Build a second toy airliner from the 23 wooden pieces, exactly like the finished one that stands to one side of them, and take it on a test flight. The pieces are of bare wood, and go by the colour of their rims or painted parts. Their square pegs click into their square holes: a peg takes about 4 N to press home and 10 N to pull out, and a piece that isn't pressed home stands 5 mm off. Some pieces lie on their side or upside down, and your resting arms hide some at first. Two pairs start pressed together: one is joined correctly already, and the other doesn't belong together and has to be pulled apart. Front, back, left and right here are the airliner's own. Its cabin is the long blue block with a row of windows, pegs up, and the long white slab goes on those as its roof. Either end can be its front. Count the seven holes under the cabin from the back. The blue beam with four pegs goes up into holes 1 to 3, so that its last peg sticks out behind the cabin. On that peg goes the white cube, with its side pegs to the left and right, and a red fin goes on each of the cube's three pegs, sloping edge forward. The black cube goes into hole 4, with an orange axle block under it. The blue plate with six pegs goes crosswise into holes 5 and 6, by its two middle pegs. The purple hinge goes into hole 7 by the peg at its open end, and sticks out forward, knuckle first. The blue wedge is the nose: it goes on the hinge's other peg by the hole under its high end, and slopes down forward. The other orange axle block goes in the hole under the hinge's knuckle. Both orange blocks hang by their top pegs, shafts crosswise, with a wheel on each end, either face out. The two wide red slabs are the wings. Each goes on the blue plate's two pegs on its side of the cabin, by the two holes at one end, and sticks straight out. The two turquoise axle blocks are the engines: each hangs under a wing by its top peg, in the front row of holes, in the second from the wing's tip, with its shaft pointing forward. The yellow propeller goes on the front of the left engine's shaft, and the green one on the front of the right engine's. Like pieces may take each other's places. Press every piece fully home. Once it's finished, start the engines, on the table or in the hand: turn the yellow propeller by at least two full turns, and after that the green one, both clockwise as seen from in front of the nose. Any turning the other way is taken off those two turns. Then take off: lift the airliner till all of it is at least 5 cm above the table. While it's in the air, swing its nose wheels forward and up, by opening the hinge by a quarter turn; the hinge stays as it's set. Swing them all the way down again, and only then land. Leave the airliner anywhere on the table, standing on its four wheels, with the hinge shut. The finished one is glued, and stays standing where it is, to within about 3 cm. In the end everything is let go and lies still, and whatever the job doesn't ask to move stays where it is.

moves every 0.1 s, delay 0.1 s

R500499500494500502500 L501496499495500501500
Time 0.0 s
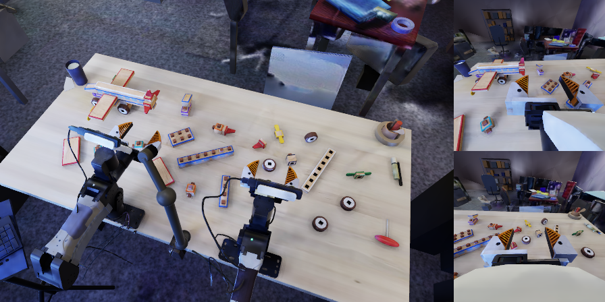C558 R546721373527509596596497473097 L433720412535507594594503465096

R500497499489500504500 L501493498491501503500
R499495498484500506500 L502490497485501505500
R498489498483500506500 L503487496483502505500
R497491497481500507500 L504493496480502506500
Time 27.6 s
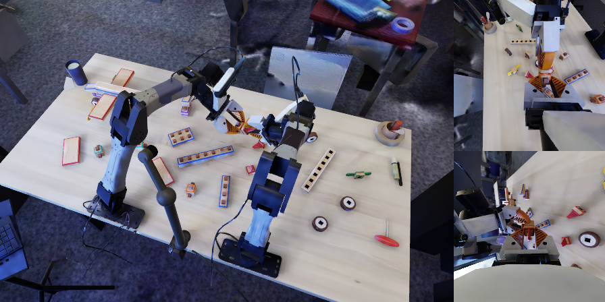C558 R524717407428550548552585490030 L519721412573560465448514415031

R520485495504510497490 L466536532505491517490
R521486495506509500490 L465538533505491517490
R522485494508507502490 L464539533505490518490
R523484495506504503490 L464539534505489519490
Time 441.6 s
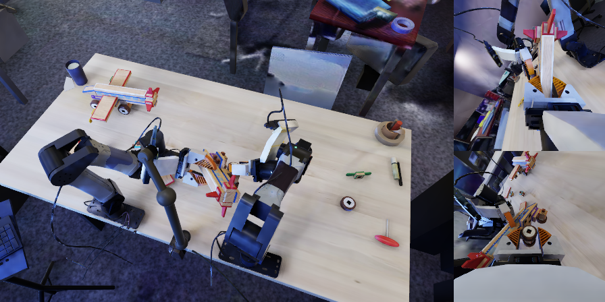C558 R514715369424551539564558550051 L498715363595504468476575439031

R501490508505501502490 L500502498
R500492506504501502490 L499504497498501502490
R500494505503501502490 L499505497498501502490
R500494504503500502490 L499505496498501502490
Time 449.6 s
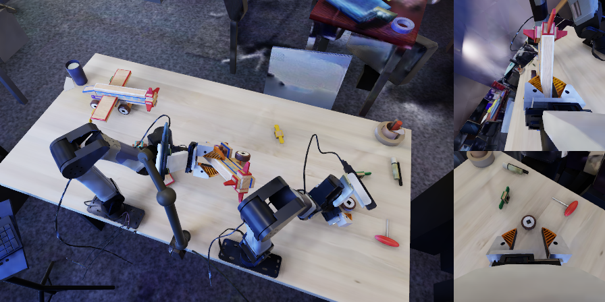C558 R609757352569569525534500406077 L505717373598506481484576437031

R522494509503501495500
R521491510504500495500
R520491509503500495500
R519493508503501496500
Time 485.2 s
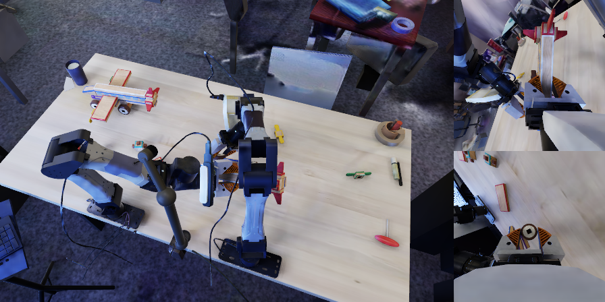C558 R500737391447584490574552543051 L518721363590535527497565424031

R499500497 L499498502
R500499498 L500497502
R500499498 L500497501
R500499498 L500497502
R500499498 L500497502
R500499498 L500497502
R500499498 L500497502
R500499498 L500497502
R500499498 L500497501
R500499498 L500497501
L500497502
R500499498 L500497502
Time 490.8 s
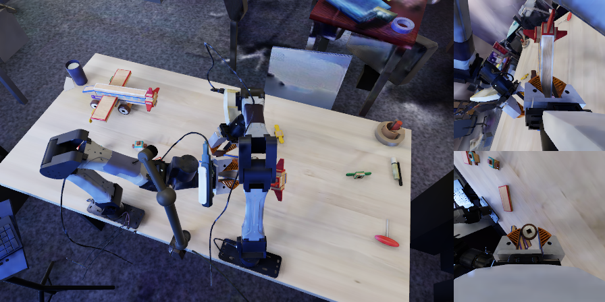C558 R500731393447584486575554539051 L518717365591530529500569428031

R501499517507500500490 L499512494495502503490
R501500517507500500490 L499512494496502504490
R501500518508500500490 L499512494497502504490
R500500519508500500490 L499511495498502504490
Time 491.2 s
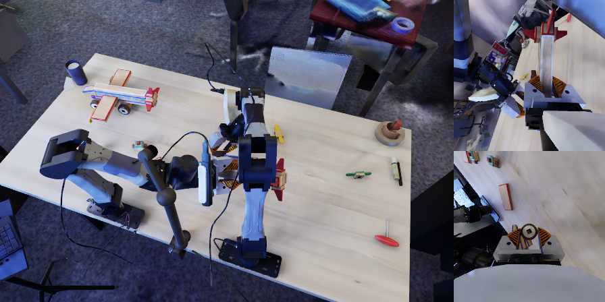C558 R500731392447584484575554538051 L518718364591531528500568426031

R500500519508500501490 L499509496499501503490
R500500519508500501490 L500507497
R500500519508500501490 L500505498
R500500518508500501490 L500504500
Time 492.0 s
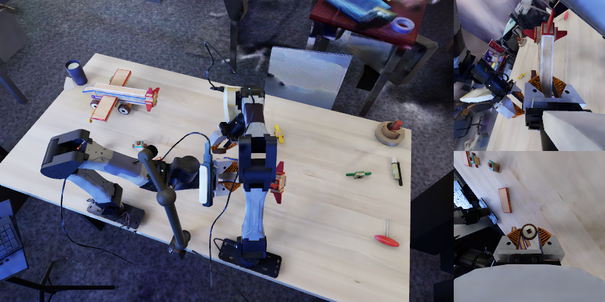C558 R500731396447584489575552542051 L518720364590534527498566425031

hold
hold
R499499499
R499499499
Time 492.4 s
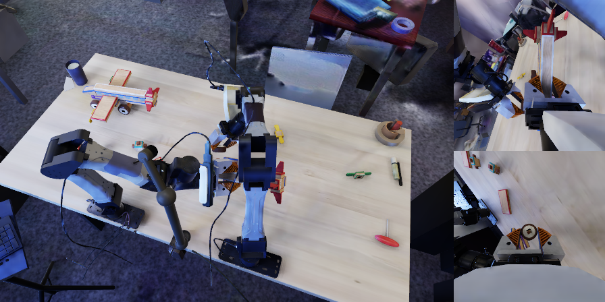C558 R500731397447584490574552543051 L518720364590534527498566425031

R499499498
R499499498
R499499498
R499500498
R500500498
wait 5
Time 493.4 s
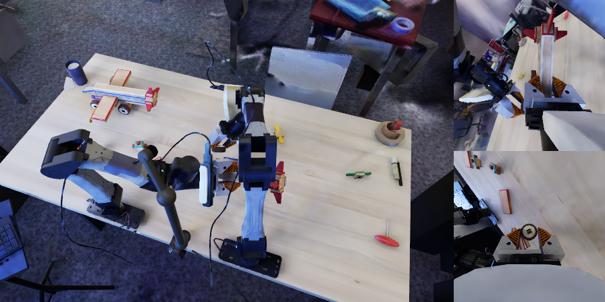C558 R500731397447584489574552542051 L518720364590534527498566425031

R493506501501500500490
R489511503
R488514504
R487513506502500499490
R488511508
R490511509
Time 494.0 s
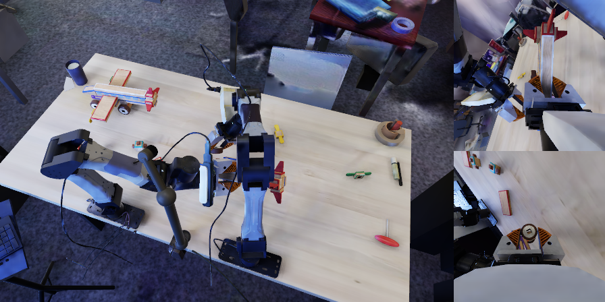C558 R497734397447584490574552544051 L518720364590534528498566425031

R492512508501502500490
R492512507
R494510506
R495510502
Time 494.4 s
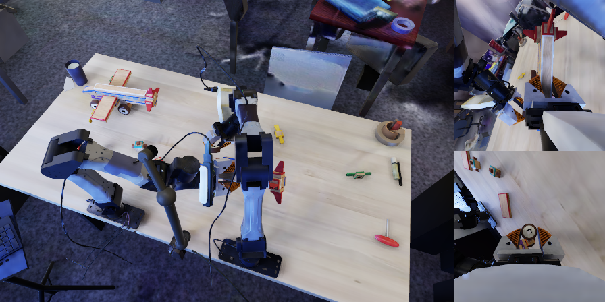C558 R495735399447584491574551544051 L518720364590534528498566425031

R496511498
R497510497
R497506499
R497501502
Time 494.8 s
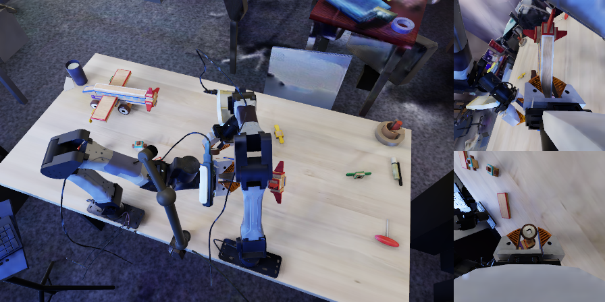C558 R494738398447584490574552543051 L518720364590534528498566425031

R498500502
R498500502
R498500501
R498500501
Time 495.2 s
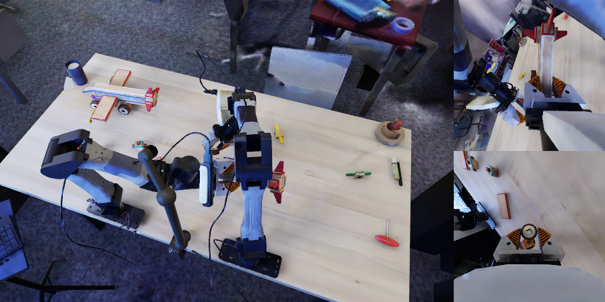C558 R494738399447584491574552543051 L518720364590534528498566425031

hold
R499498501
R500498500
R500498500
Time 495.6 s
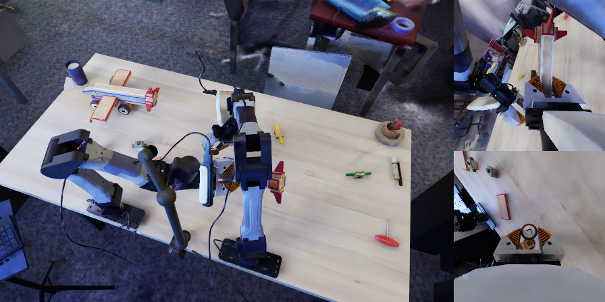C558 R493739399447584491574552543051 L518720364590534528498566425031

R500497499
R500497500
R501497500
R500497500
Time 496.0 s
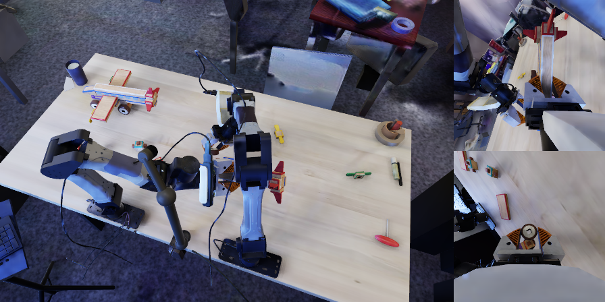C558 R493739399447584491574552543051 L518720364590534528498566425031

R500498500
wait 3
R504498496501499500490
R508496492
R508496493
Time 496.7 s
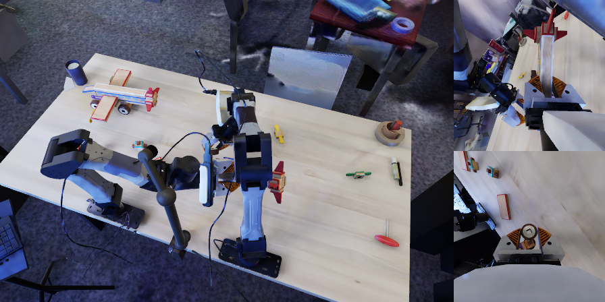C558 R493738398447584492574551543051 L518720364590534528498566425031

R509495493
R510496493
R512498491499499500490
R511499493
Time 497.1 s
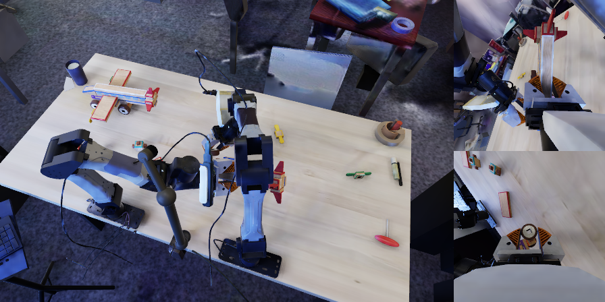C558 R494736396447584492573551545051 L518720364590534528498566425031

R510499493
R510499492
R511498491
R511497492
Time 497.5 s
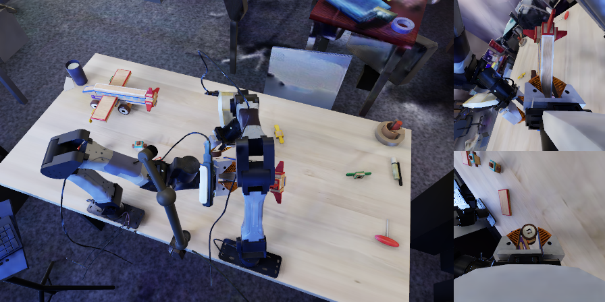C558 R496736395447584492573551546051 L518720364590534528498566425031

R509498494
R507500495
R506501496
R505502497
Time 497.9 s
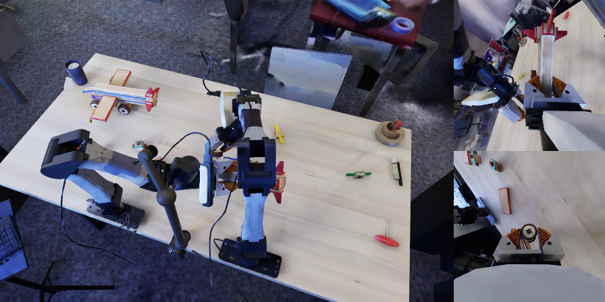C558 R497735394447584492573551546051 L518720364590534528498566425031

R505501498
R505501498
R505501498
R503501499
R501502499
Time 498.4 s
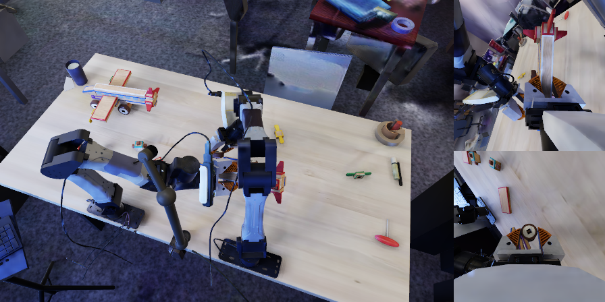C558 R498735393446584492573551545051 L518720364590534528498566425031

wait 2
R501503499499501498490
R502504498498502497490
R502504498498502497490
R502503499499502497490
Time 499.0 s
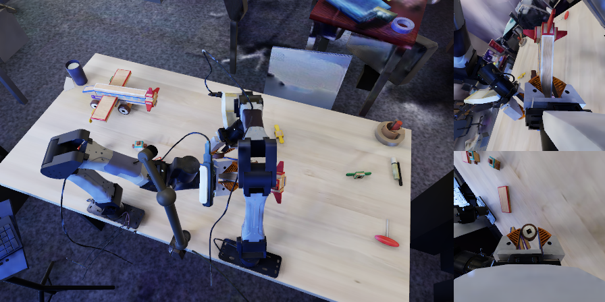C558 R499735392447584491573551545051 L518720364590534528498566425031

R501502500499502497490
R501502500
R501501501
R502501501
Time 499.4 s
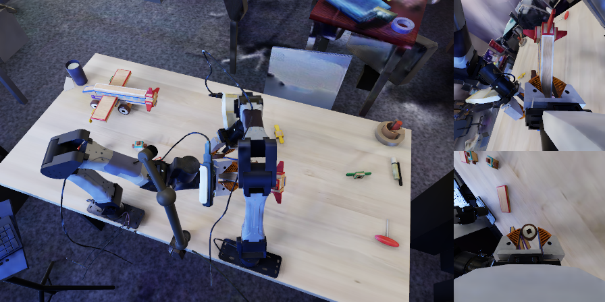C558 R499736392447584490574551543051 L518720364590534528498566425031

R502501502
R501500502
hold
hold
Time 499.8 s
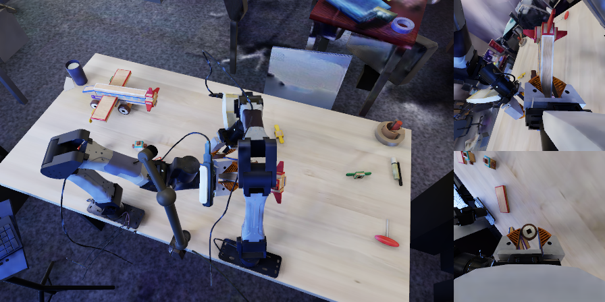C558 R500736392449585491576550542051 L518720364590534528498566425031

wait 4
R498499500
R497498499
R497498499
R497499499
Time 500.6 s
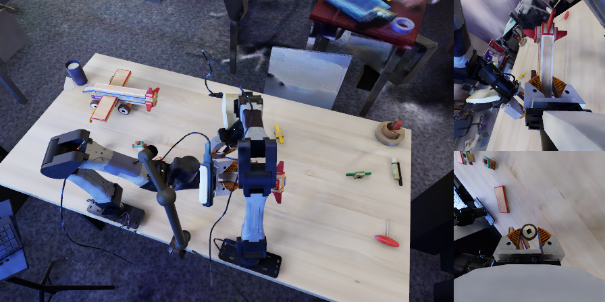C558 R500736392449586491576550542051 L518720364590534528498566425031

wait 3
R499502498
R498503496499499501490
R499503495498499501490
R499503495
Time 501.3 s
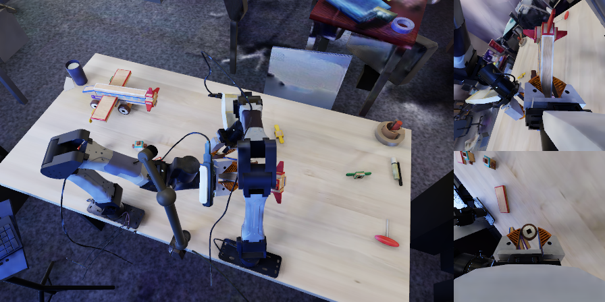C558 R499736392449586491576550542051 L518720364590534528498566425031

R499503494498500501490
R499504493497500501490
R499504495
R499502497
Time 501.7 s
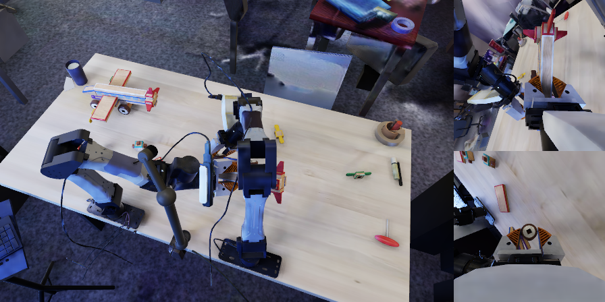C558 R499737391449585490576550542051 L518720364590534527498566425031

R499501497
R499501497
R499501497
R499501497
R499502497
R499502497
R499501497
R499501498
R499501498
R499501498
R499501498
R499501498
R499501498
R500501498
R499501498
R499501498
R499501498
R499501498
R500501498
R499501498
R499501498
R500501498
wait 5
R500502497
R500504495500500500490
R500504495
R501502495500499499490 L501495504
